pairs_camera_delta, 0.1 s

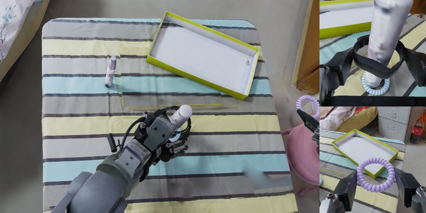R 318 4 764, -48 -58 66, 88 -36 32, 53. L 40 29 821, 50 -44 75, 76 63 -13, 65. Camera 850, 19 -34 -92

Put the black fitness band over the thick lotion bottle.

R: position x=+0 y=+0 z=+0 rotation rx=+0.0 ry=+0.1 rz=+0.0 grip=-11 | L: position x=-7 y=+13 z=+34 rotation rx=-0.3 ry=-0.3 rz=+0.1 grip=-11
